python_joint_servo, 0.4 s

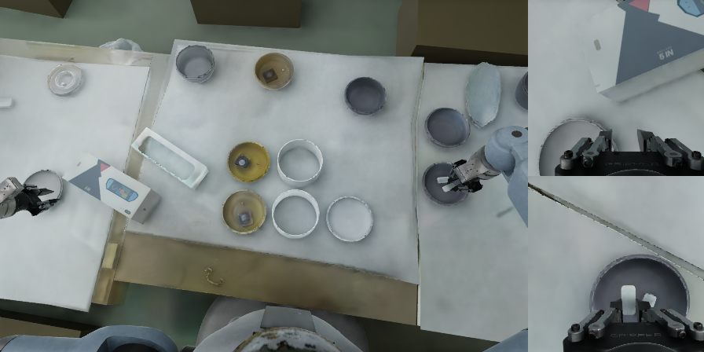R joints 14 30 -64 69 -10 18 -64, 494 -454 75, 0 0 -100, 87 50 0, 16. L joints 108 -4 -49 -60 -33 -2 45, 340 735 96, 36 -2 -93, -67 -71 -24, 30. Camera 142 13 1132, 30 8 -95, 11 -99 -5
right.servo_j([0.236, 0.532, -1.122, 1.205, -0.171, 0.319, -1.121])
right.gripper.move(0.016)
left.servo_j([1.887, -0.067, -0.852, -1.052, -0.568, -0.027, 0.780])
left.gripper.move(0.030)

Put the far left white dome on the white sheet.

right.gripper.move(0.000)
left.servo_j([2.128, 0.136, -0.649, -0.919, -0.968, -0.219, 0.631])
left.gripper.move(0.031)
